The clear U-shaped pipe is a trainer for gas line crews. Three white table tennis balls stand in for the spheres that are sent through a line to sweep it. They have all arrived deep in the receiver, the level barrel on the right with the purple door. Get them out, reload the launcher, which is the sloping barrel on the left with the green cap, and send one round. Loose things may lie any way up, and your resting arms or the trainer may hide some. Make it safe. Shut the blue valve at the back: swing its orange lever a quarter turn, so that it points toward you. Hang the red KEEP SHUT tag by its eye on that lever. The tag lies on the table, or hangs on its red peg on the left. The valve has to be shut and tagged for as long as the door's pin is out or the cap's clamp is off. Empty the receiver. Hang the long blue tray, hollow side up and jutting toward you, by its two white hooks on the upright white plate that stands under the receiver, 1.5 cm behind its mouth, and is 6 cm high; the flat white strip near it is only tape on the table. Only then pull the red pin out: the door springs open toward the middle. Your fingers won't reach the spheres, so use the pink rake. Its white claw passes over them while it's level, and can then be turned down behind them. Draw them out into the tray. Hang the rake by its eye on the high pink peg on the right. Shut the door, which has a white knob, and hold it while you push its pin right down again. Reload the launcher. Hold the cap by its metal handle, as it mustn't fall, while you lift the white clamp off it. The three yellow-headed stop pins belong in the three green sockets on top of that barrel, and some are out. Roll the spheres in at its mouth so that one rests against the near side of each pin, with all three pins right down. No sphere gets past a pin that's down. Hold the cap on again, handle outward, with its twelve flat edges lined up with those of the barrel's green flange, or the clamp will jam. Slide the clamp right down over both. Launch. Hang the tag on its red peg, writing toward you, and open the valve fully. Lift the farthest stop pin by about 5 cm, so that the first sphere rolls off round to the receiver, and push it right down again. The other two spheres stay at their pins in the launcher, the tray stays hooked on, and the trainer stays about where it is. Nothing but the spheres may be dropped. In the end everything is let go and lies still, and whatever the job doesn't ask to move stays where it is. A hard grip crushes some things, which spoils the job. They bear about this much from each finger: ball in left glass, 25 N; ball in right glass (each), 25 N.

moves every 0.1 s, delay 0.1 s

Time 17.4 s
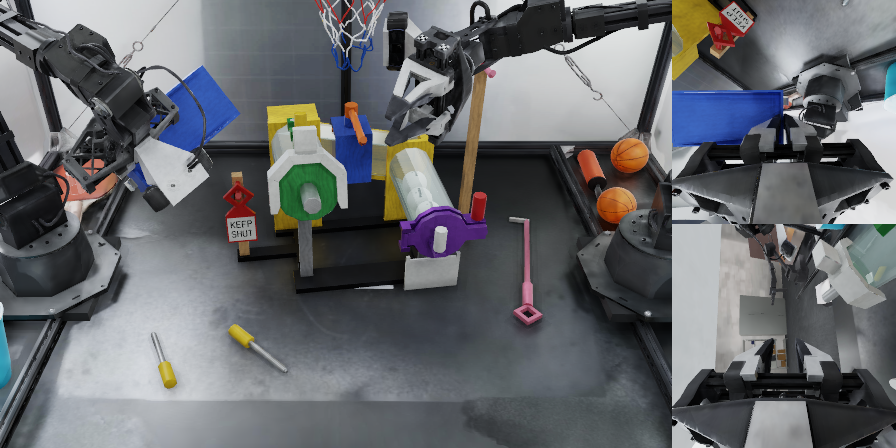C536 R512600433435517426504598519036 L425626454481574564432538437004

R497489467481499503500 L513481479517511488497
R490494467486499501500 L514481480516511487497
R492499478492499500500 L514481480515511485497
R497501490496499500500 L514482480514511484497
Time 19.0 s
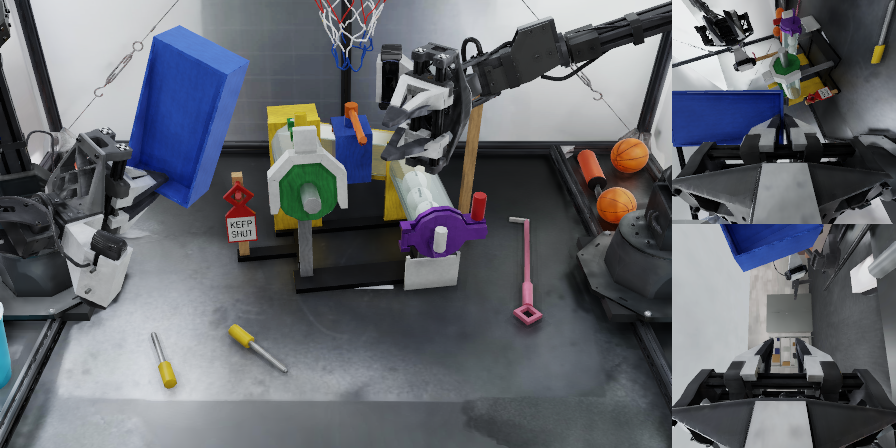C536 R510598422436500423501600499036 L449612423565522573467594501004

L526498486500511487497
L527501489499509489497
L532505490498508489497
L538507490498509488497
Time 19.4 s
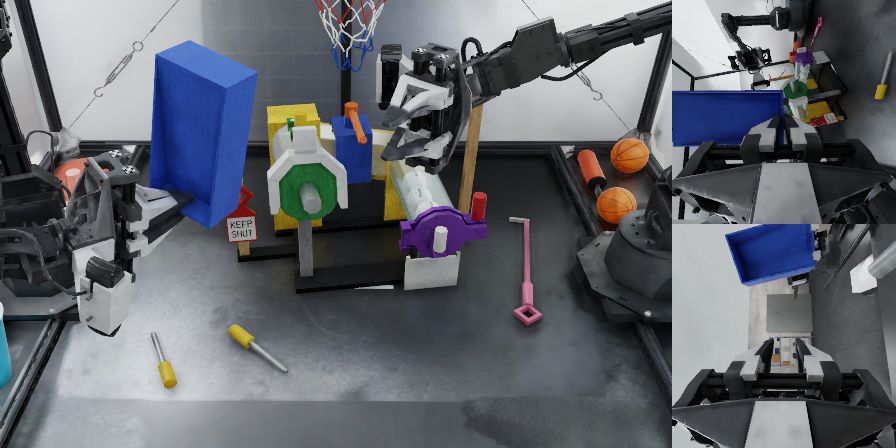C536 R510598422436500423501600499036 L460614414579511561483598504004

L539510493499508490497
L539513494499507491497
L539515496498505492497
L528508499499503494497
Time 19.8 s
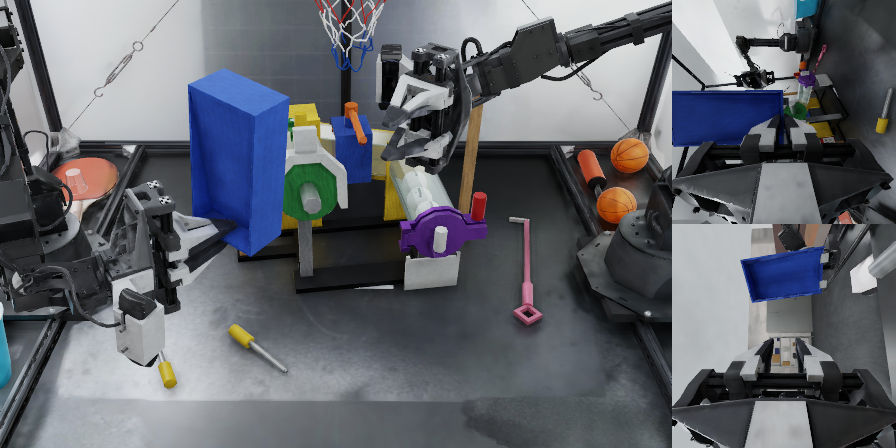C536 R510598422436500423501600499036 L471620410584505553491600504004

L528508501498502495497
L531510499497503495497
L537513500497503495497
L528506502498501495497
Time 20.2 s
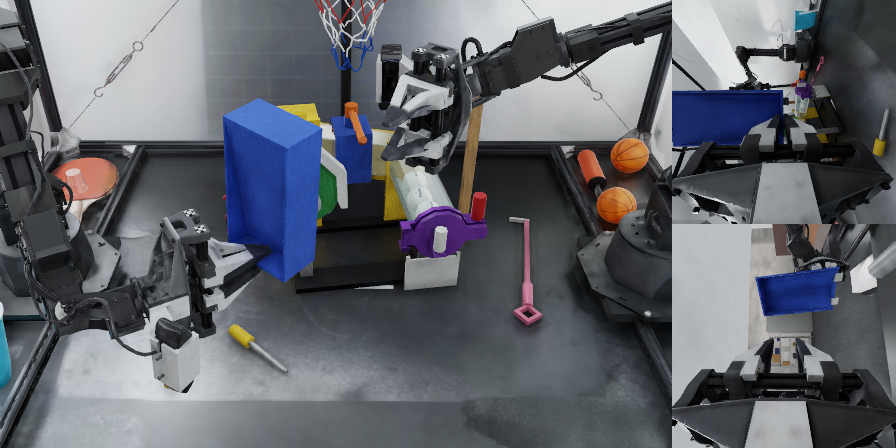C536 R510598422436500423501600499036 L480627408587503550494600505004

L528507503498501495497
L528509502497501495497
L529510504497501496497
L526506506497500496497
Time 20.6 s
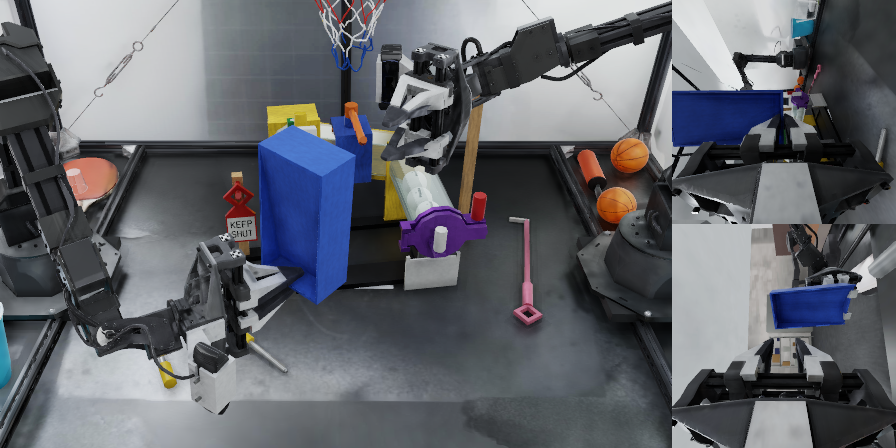C536 R510598422436500423501600499036 L490635407588502548496600505004

L518499505497500496497
L515497504497500496497
L515496504498500496497
L514496505498500496497
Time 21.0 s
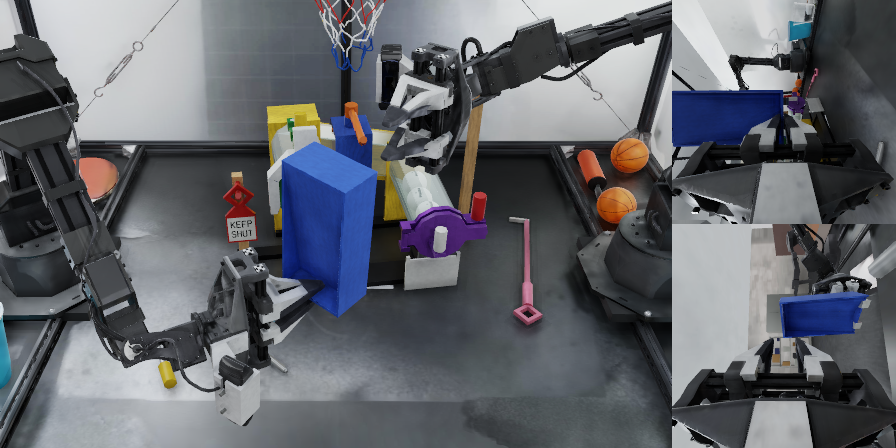C536 R510598422436500423501600499036 L495639407588501547496600505004

L513496507497499496497
L512494505497499496497
L512493505497499496497
L511493505497500496497
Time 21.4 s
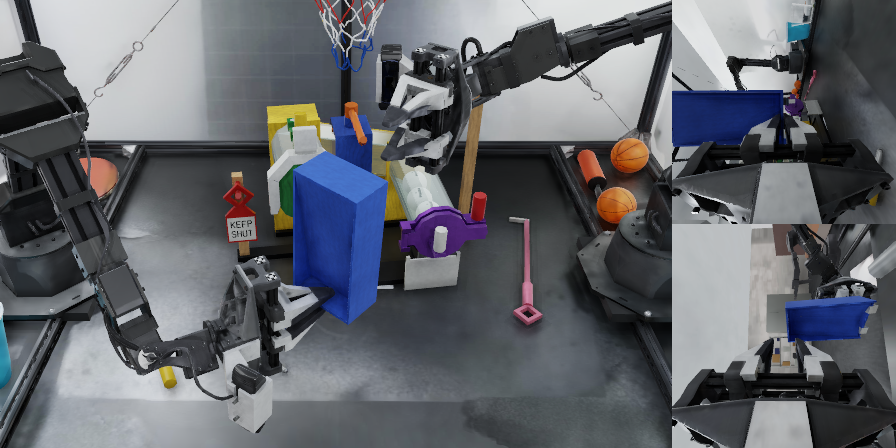C536 R510598422436500423501600499036 L497642407588501547496600504004

L511493505497500496497
L509492505498499497497
L508490506498499497497
L506487504497499496497
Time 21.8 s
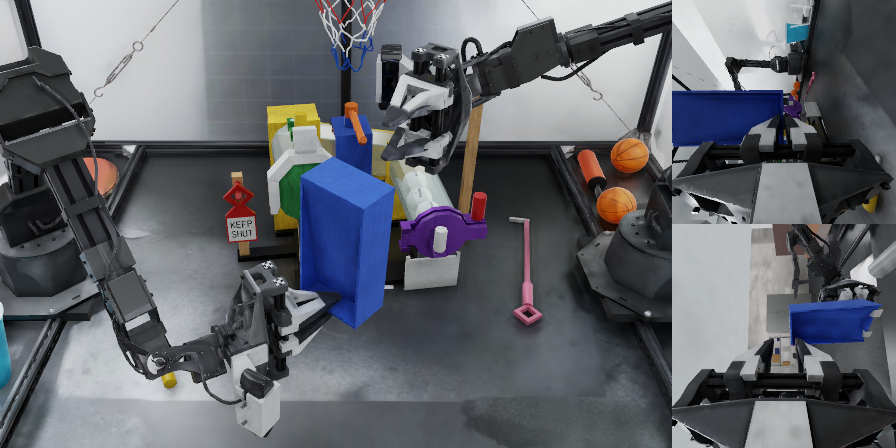C536 R510598422436500423501600499036 L499643407588501547497600504004

L505487505498499497497
L505487505498499497497
L505487505497499496497
L504487505498499497497
L505488505498499497497
L504487505498499497497
L504487505498499497497
L504487505498499497497
L504487505498499497497
L504487505498499497497
L504488504498500497497
L503489504498500497497
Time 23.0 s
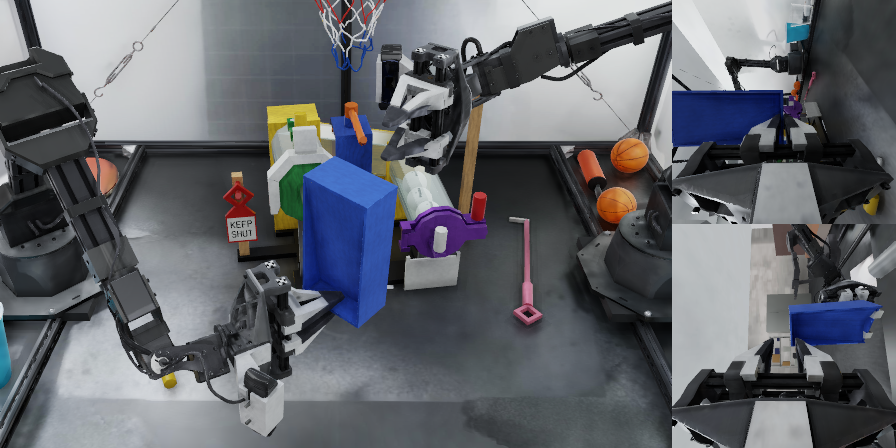C536 R510598422436500423501600499036 L500643408588500547497600504004

L501491502498500498497
L500493501
L500493500
L500494500
L500494500
L500494500
L500494500
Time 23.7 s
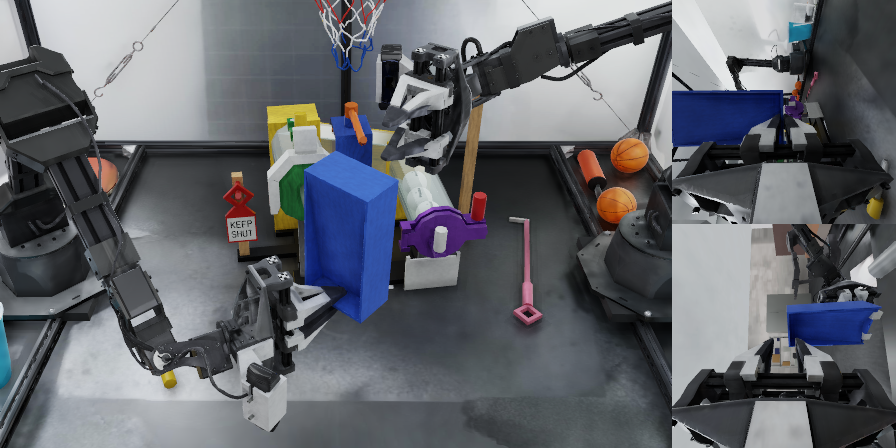C536 R510598422436500423501600499036 L500642408588500547498600504004

L500495500
L500497500
hold
hold
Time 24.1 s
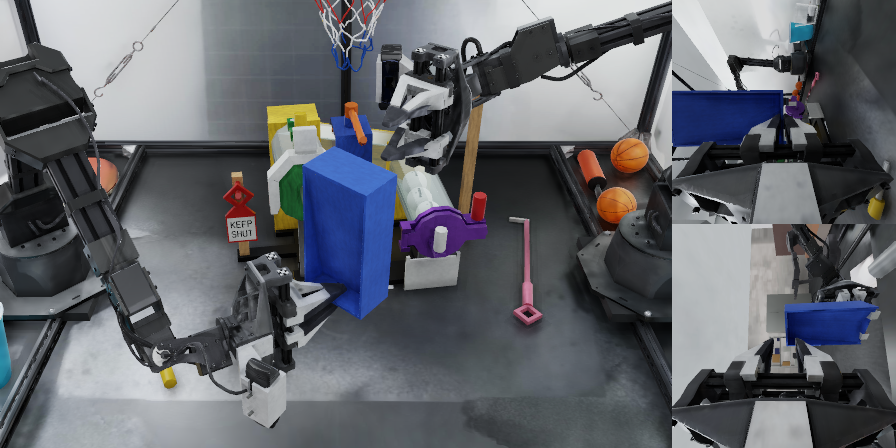C536 R510598422436500423501600499036 L500641408588500547499600503004

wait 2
R496500493501501500500
R492501486502502500500
R487501478502502501500
R486499474502501502500
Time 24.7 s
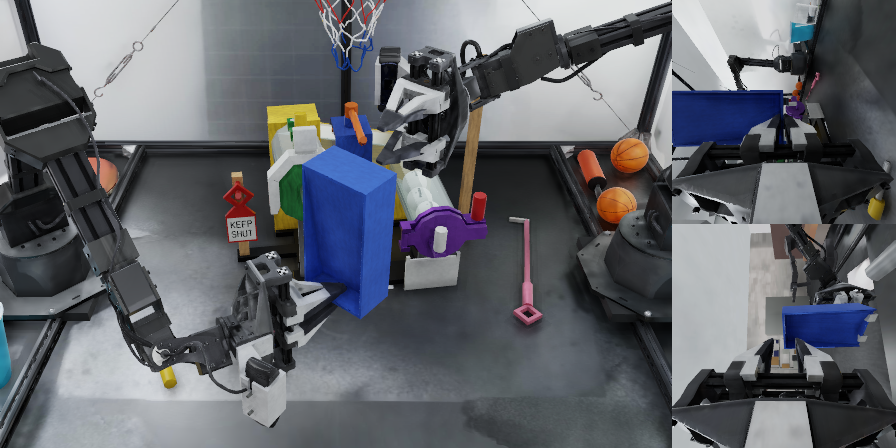C536 R508599419434501425501600501036 L500640408588500547499600502004

R489498480
R490497484
R490497487
R491496487
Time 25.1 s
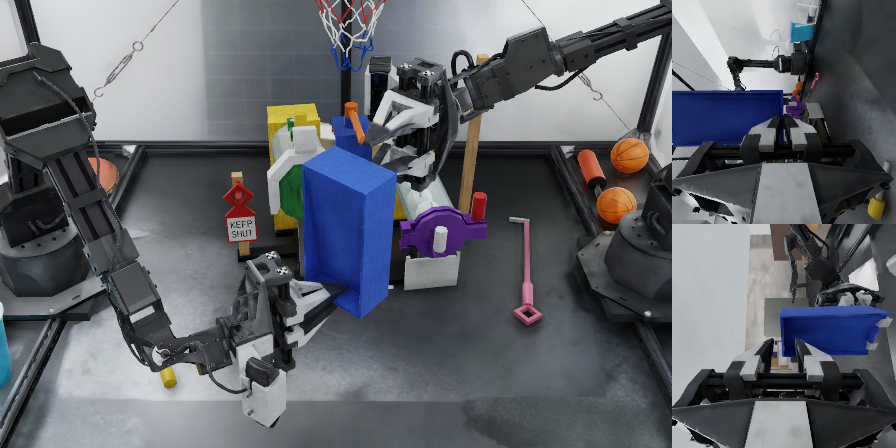C536 R504599414434502425501600502036 L500640408588500547499600502004

R492496487
R494496490
R495496490
R495496491
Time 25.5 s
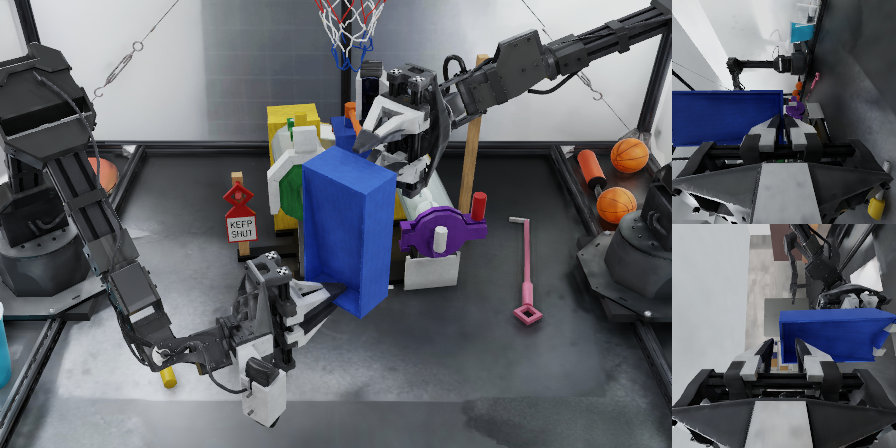C536 R501599411434502425501600502036 L500640408588500547499600502004

R495496490
R496495492
R498495493
R499496495
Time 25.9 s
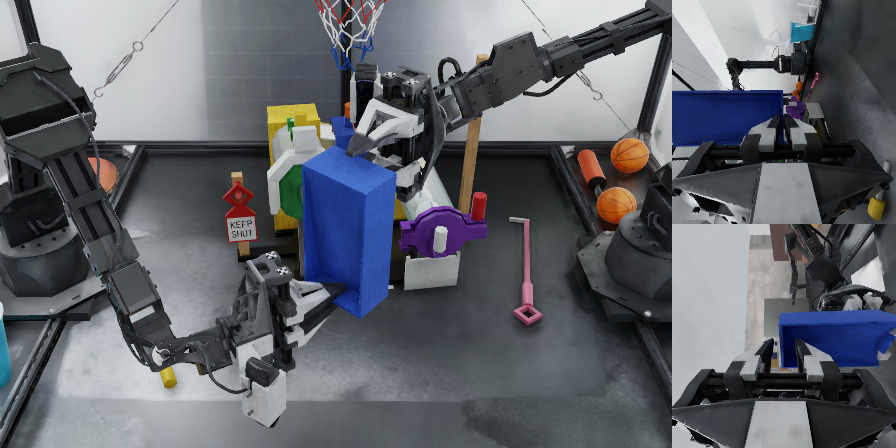C536 R500599409434502425501600502036 L500640408588500547499600502004

R500496496501499502482
R501496496501499501482
R501496496500499501472
R501496496500499501480
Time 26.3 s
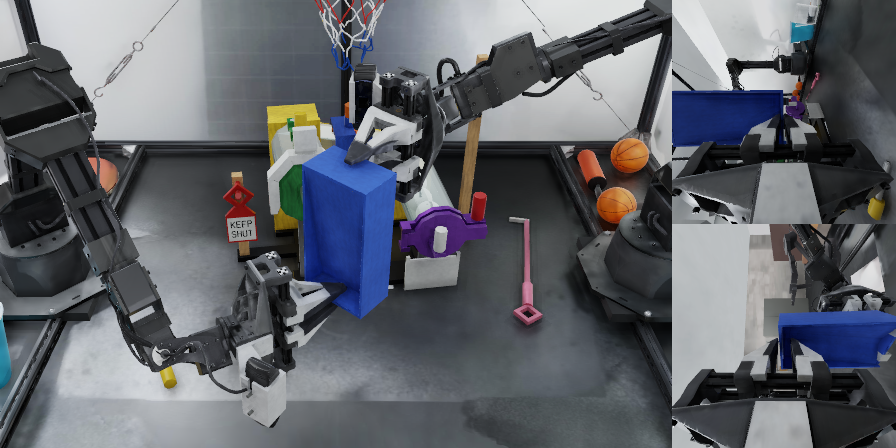C536 R500599409434502425501600502014 L500641408588500547499600502004

R501498496501499501493
R501500496
R501500496
R501500496
R501500496
R501500496
R501500497
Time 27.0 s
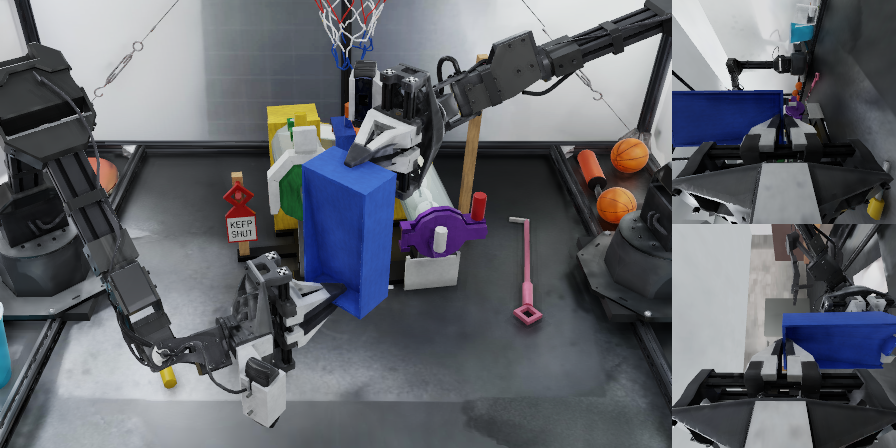C536 R499598409434501425499600502004 L500640408588500547499600502004

R501500497
R501501497
R501501497
R501501498
R501501498
R501501497
R501501498
R501501498
R501501498
R501501498
R501500498 L500499500499500499529
R501500498 L500500500500500499529
L500500500500500500521
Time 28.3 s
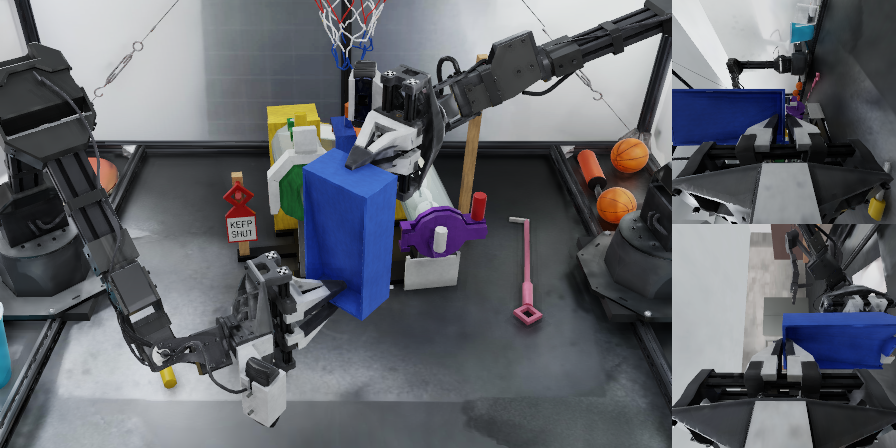C536 R500599408435502424499600504004 L500640408588499547500600502027

R499497501 L501500502499499500505
R499498501 L501500502
R499498501 L501501502
R499498501 L501501502
R499498501 L491501497
R499497501 L482501492
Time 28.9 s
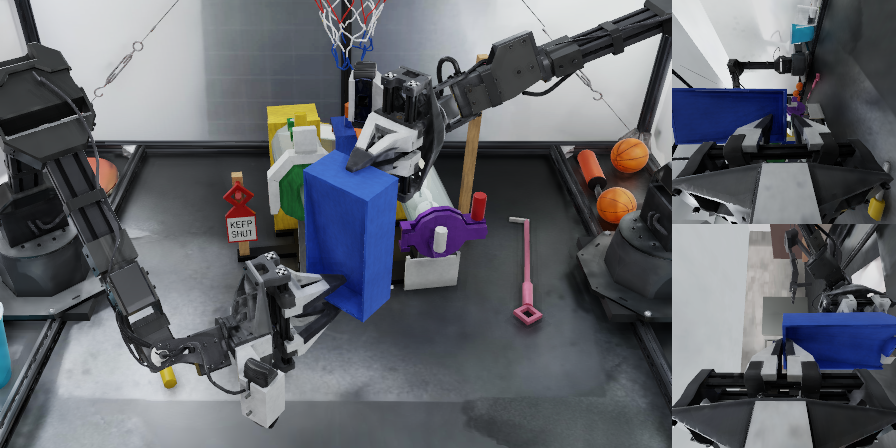C536 R500599408435502424499600504004 L500640408588499547500600502031

R500497501 L469499492497499501500
R500497502 L459498493494499502500
R499498504 L460498493494500502500
R499498505 L464498507490498503500
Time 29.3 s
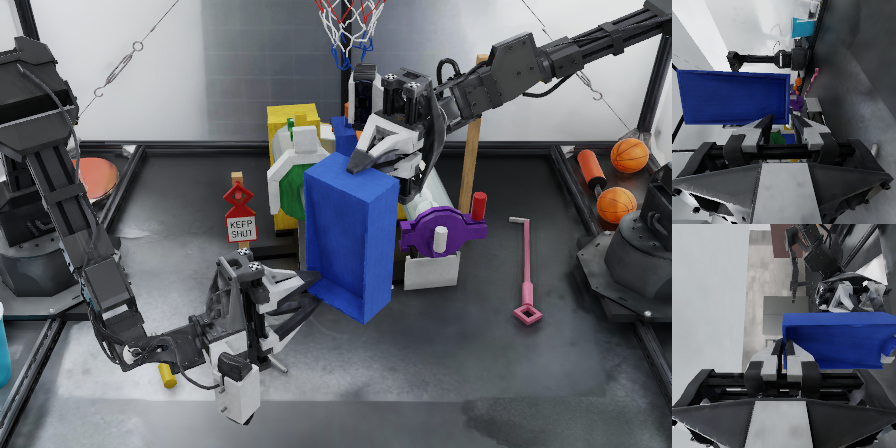C536 R500599407435502424499600503004 L490638407587502549499600497032

R499497504 L467497521487495504500
R499497504 L472497523487495504500
R501502504500499499497 L472499523486495505500
R503505504502497498497 L471501524484495506500
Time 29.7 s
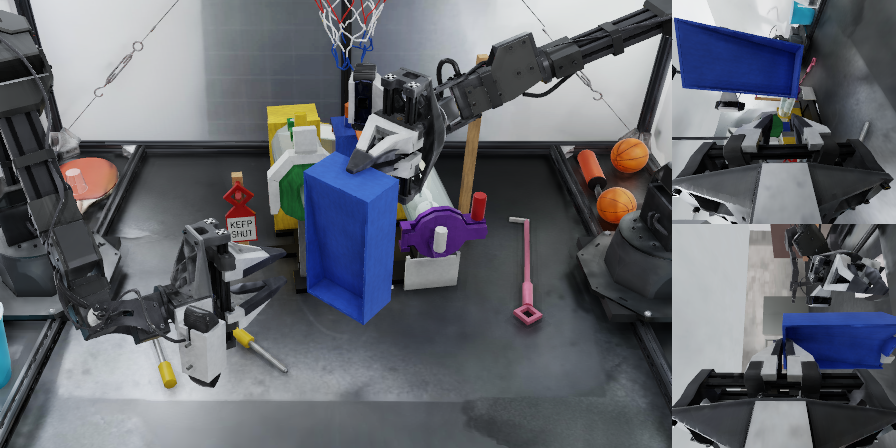C536 R500599407435502424500600503004 L481635415583512554498598483032

R503504504502497498497 L476502517487497505500
R505512506506495496497 L477504518486497505495
R508518506509491495497 L475506522484496506495
R512523505512488494497 L475506525480494506495
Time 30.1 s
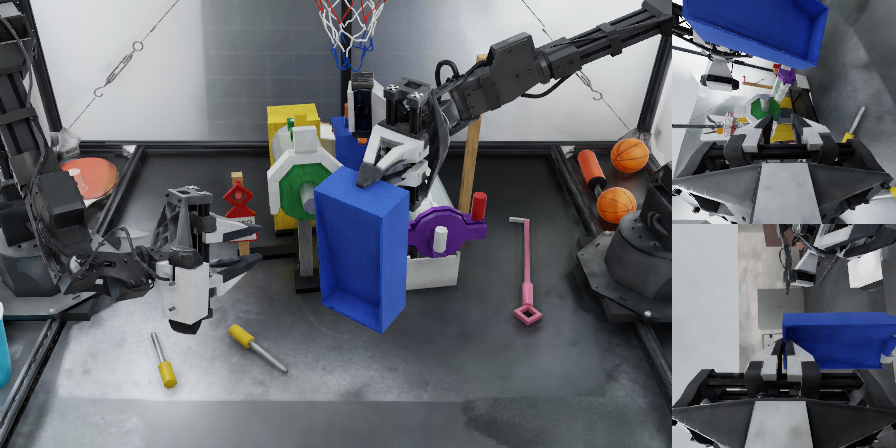C536 R503603405442509419504600508004 L474633423579526556495593464029

R514525505514487493497 L476507526480493506500
R515527504515487492497 L479509527480493507500
R514527505516487493497 L481511528480493507500
R514527504516488493497 L482513527480493507500
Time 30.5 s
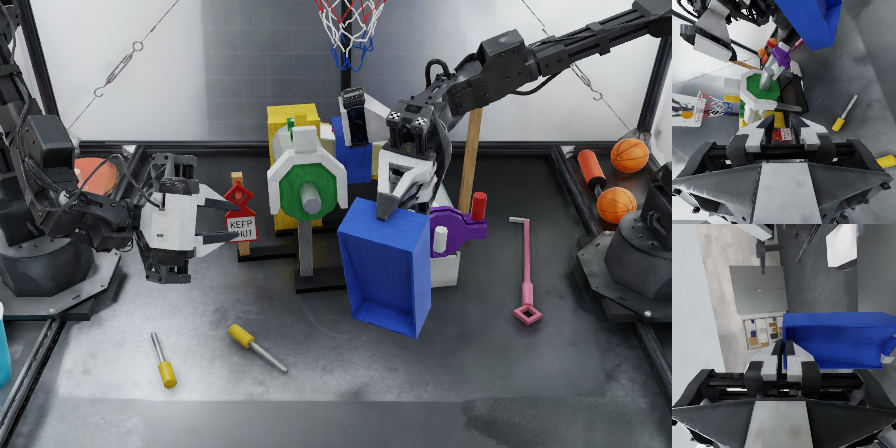C536 R509614404459528413512596526004 L466633433572545553494580440026

R514527505517488493497 L483514525480493507500
R514528503517489493497 L485516524480493508500
R515529501518488494497 L486517523481494508500
R515529501518489494497 L487518524481494508500
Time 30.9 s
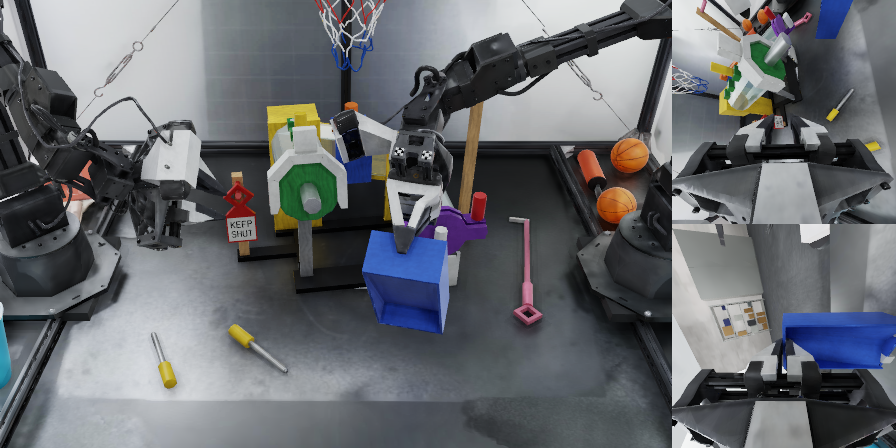C536 R515625404477549416515587547004 L460634443564562545497561421026

R515528502519489495497 L488519523480493508500
R515529502519490496497 L489520523480493508500
R515529501520491496497 L489521523480493508500
R514529501520491497497 L490522523479493507500
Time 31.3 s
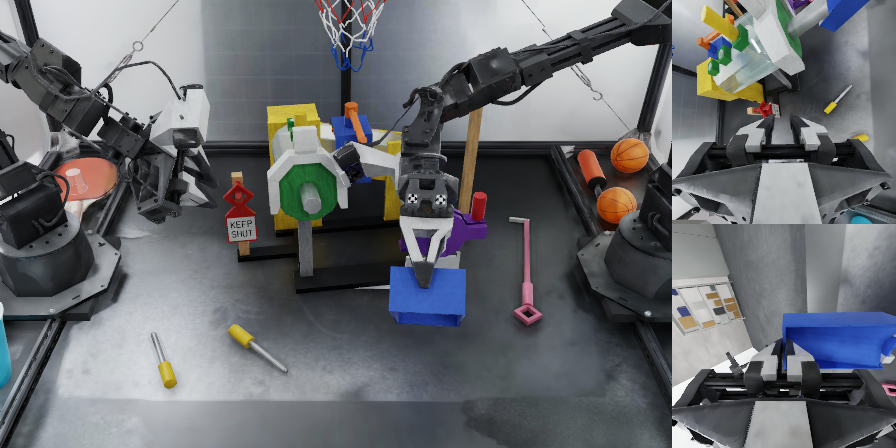C536 R522636403494569427513573568004 L456637453556576533502539408026

R515529502520491498497 L490524523479493507500
R514529502521492499497 L492526524478493507500
R514529502521493500497 L493527524477493507500
R513529502521493502497 L501533519482494505500
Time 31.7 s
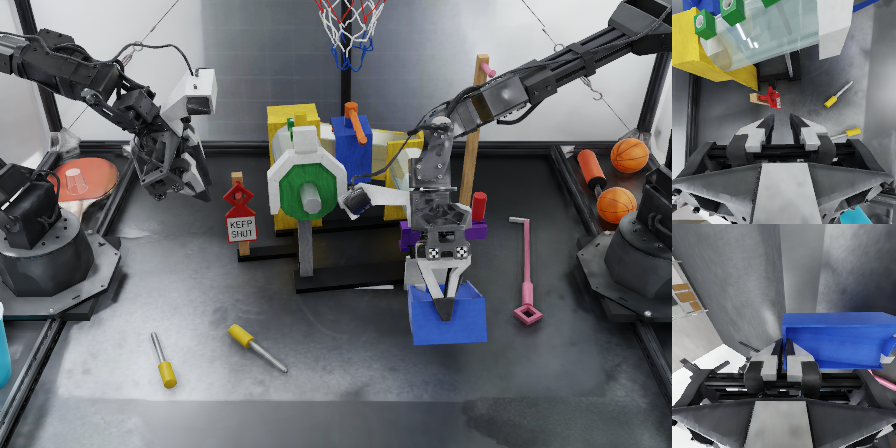C536 R529647402505585447506553585004 L452643464548586518508516402026

R513530502522493503497 L508540512486495504500
R515532503522494503497 L509532501492498504500
R516532503521494504497 L505520497495499503500
R509521504514496504497 L503512496497501503500
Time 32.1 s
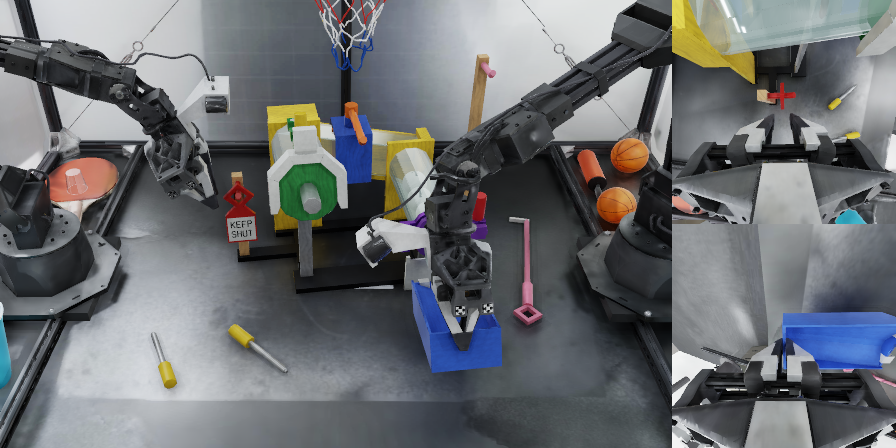C536 R535658400507596471496529596004 L453650469545589509514503401026

R507519505512497504497 L502511496498501502500
R506518507512499505497 L502510497
R507519505512498505497 L502510497
R505514504509498504497 L502510497499501503500
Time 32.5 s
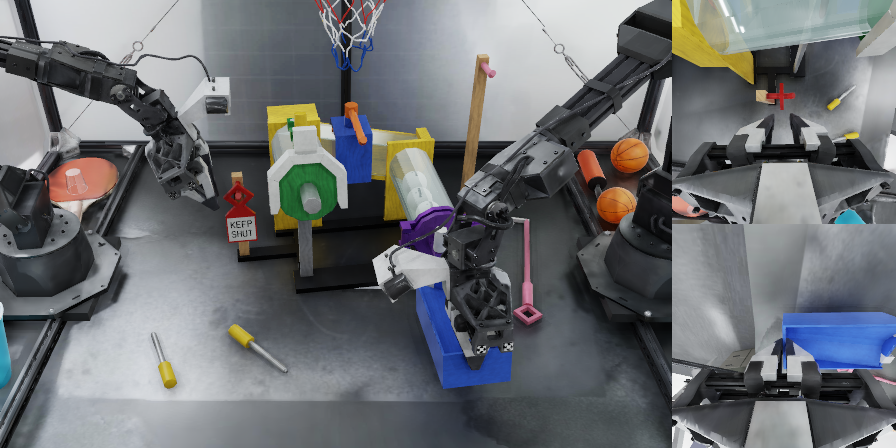C536 R539665400504599487490514599004 L453651469545589508514502401026

R502511508506499503497 L502510497499501503500
R500509512505500502497 L502510496498501503500
R498508513504501502497 L502510496498501503500
R499507511503501502497 L502510496499501502500
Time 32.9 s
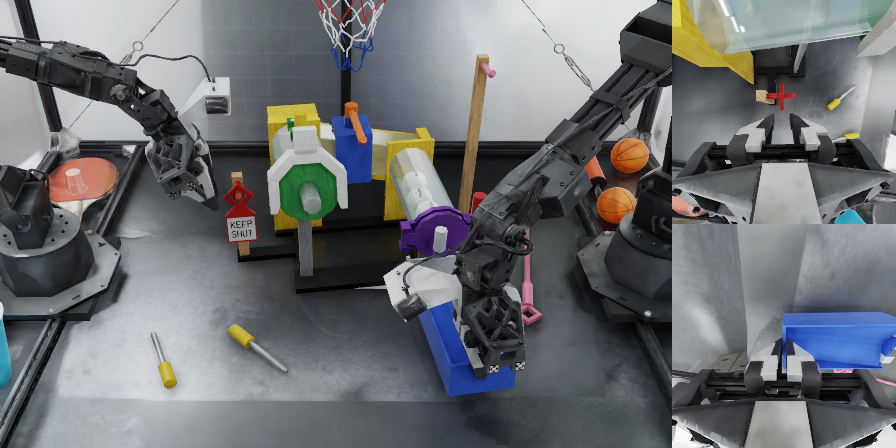C536 R541669401502600494486506599004 L453651469545589508514502401026

R499507511503501502497 L501510497
R500507511503501502497 L502509497
R499505510503501502497 L502509496498501503500
R499503508502502502497 L502509496498501503500
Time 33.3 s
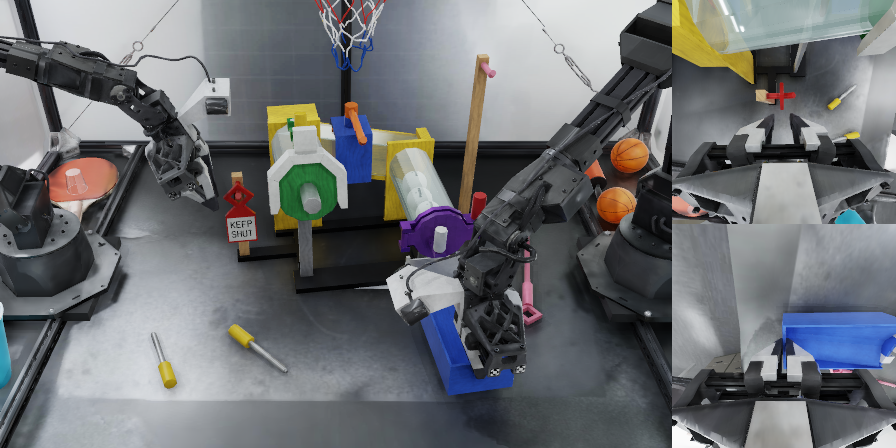C536 R541671403501600498485502599004 L453651469545589508514502401026

R498502506 L502509496
R498501505 L503508497
R498500505 L503508497
R498500505 L503508497
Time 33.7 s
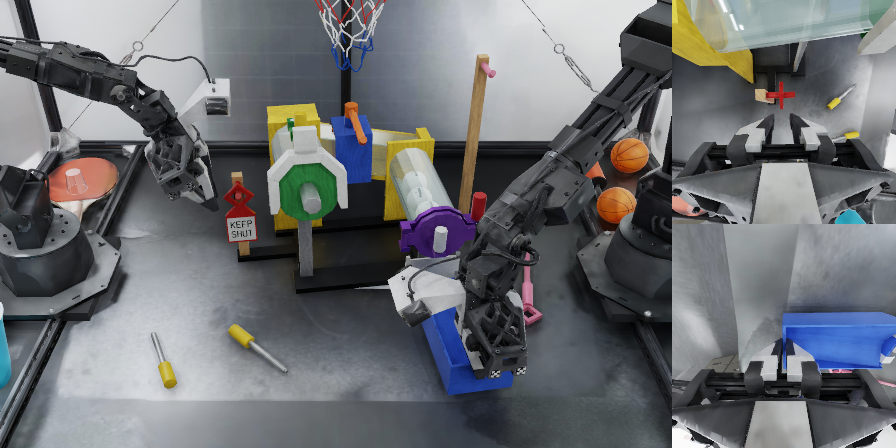C536 R542672403500600499485501599004 L452651469544589508514502401026

R498500505 L503508497
R498500506 L503508497
R498500506 L503508497
R498500506 L503508496
R497500505 L503508496
R497500505 L503508497
R497499504 L503509497
R498499504 L503508496
R498499504 L503508496
R494496513 L503508497
R490493520500502502497 L503509497
R490493519 L503508496
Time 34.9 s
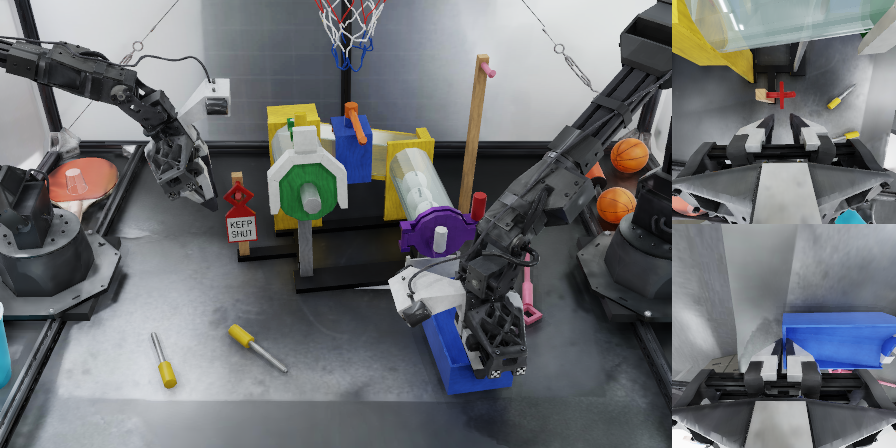C536 R541672404500600499485501599004 L452651469544589508514502401026

R490493519 L503508496
R493494518 L503508497
R494494518 L503509497
R494494517 L503508496
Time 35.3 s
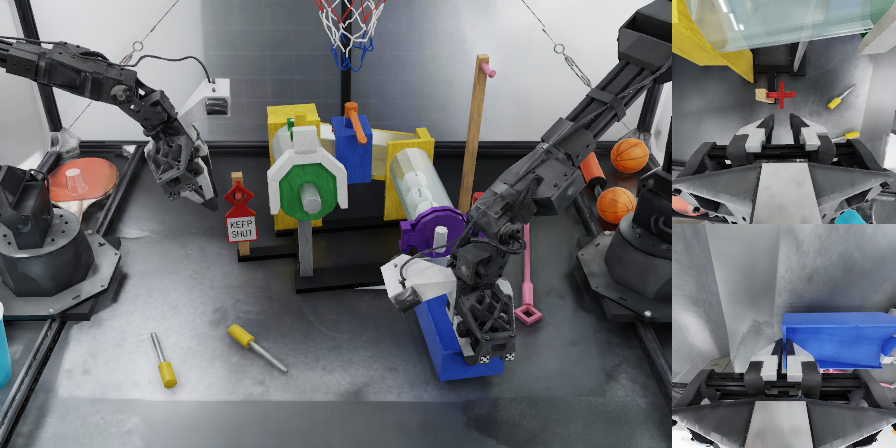C536 R539671410500600499486501599004 L452651469544589508514502401026

R494494514 L503508496
R495495514 L503508497
R496495511 L503508497
R497497506500500502497 L503508496
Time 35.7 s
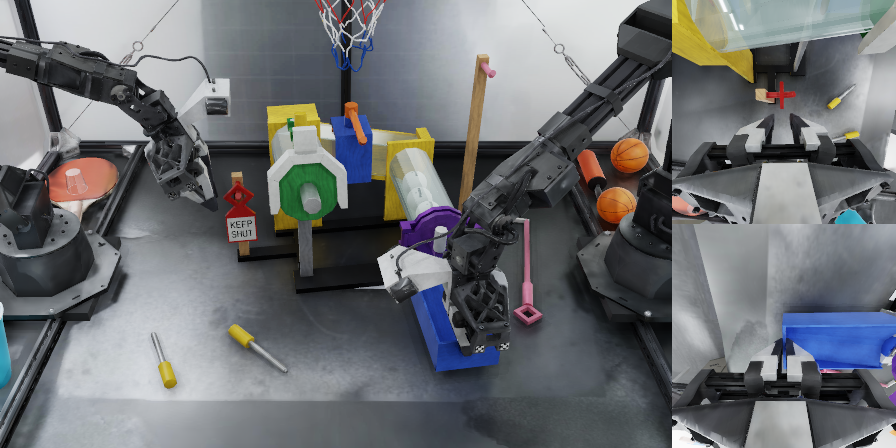C536 R539671413500600499486501599004 L452651469544589508514502401026

R499499502500499501497 L503508497
R500500500 L503508497
L503508497
L503508497
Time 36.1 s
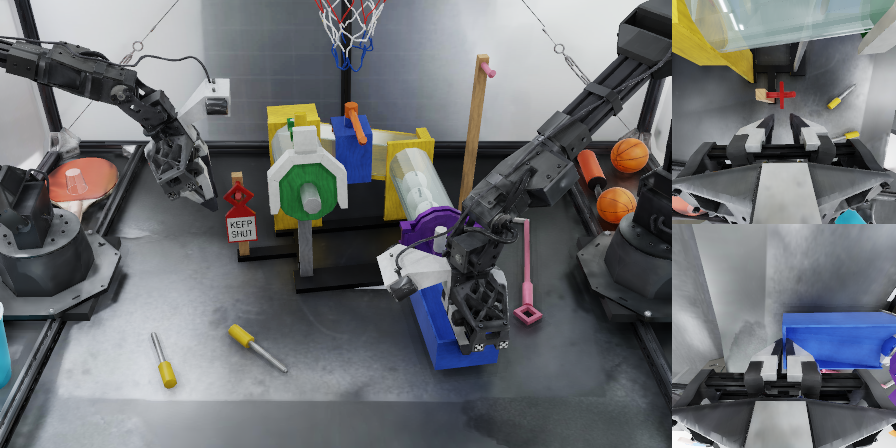C536 R539671413499600499485501599004 L452651469544589508514502401026

R499499502 L503508497
R499499502 L503508497
R499499502 L503508497
R499499502 L503506497
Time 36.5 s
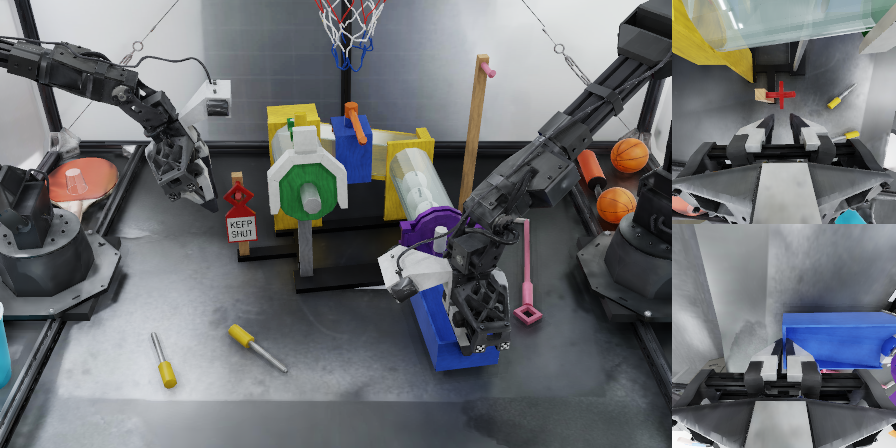C536 R539671413499600499485501599004 L452652469544590507513502401026

R499499502 L503505497
R499499502 L503505497
R499499502 L503504497
R499499502 L503505497
R499499502 L503505497
R499498501 L503505497
R499498501 L502504497
R499498501 L502504497
R499498501 L502503497
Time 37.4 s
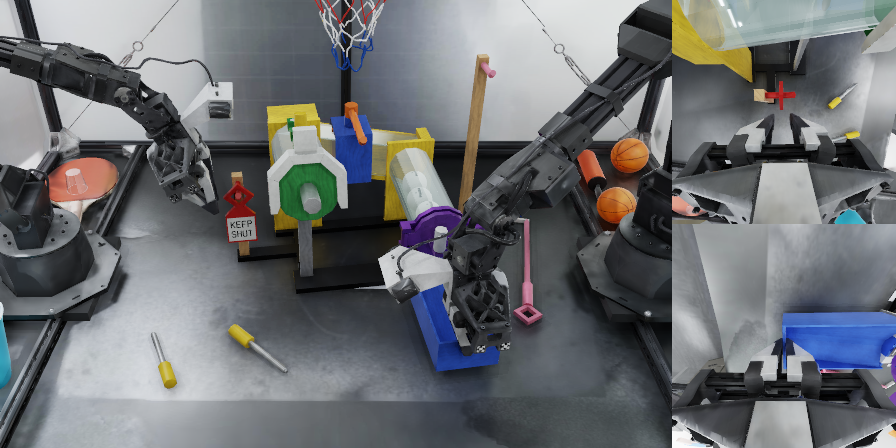C536 R539672413499600500485500599004 L453653468543590507513501401026

R498498501 L502503498
R498498501 L502503498
R499498500 L502503498
R499498500 L502503498
R499498500 L502502498
R498498501 L502502498
R498498501 L502502498
R499498500 L502502498
R499498500 L502502498
R499498500 L502501498
R499498500
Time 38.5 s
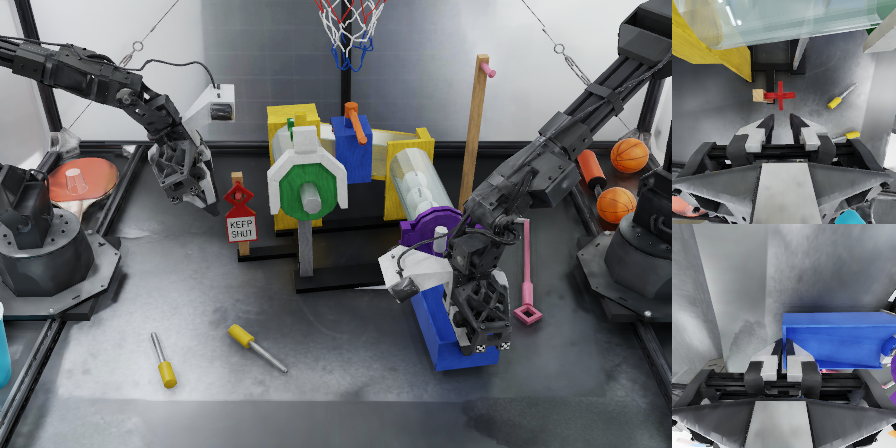C536 R539672413499600500485500599004 L453653468542590507513501401026

R499498500
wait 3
R498496500 L504507499
R497491500 L507513499
R496488501 L509520501
